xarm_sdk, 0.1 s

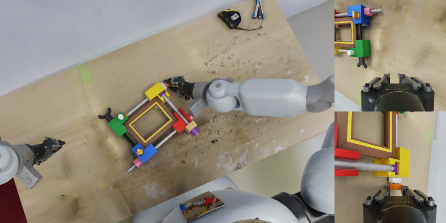R 487 -114 27, 58 38 -72, 71 20 68, 26. L 409 301 137, 15 -34 -93, -29 88 -37, 20. Camera 145 41 1239, 20 -9 -98, -42 -91 0
right.set_servo_cartesian([486.8, -114.4, 27.0, 136.8, -8.8, 114.0])
right.set_gripper_position(213)
left.set_servo_cartesian([408.8, 300.5, 137.4, -158.1, 1.7, -161.3])
left.set_gripper_position(166)

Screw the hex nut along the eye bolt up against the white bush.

right.set_servo_cartesian([493.7, -113.2, 31.8, 144.2, -10.0, 112.8])
right.set_gripper_position(132)
left.set_servo_cartesian([408.7, 300.5, 137.2, -158.1, 1.7, -161.3])
left.set_gripper_position(167)
